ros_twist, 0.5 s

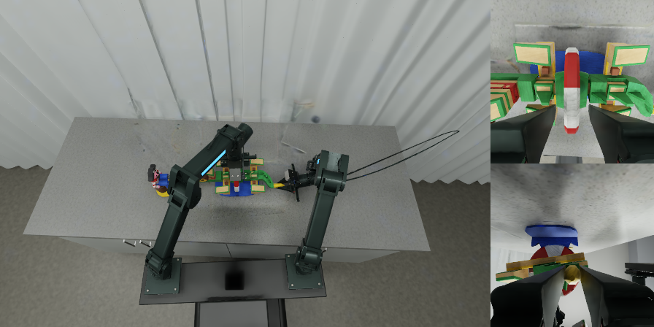R 339 -204 84, 0 90 -43, -100 0 0, 18. L 394 -16 182, 1 -1 -100, 0 -100 1, 41. Camera -93 -45 1137, 46 -1 -89, -3 -100 -1

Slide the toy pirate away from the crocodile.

right_twist: {linear: {x: 0.000, y: 0.000, z: 0.000}, angular: {x: 0.00, y: 0.00, z: 0.00}}
right_gripper: {position: 0.002}
left_twist: {linear: {x: -0.003, y: 0.184, z: 0.082}, angular: {x: -0.01, y: 0.01, z: 1.48}}
left_gripper: {position: 0.042}
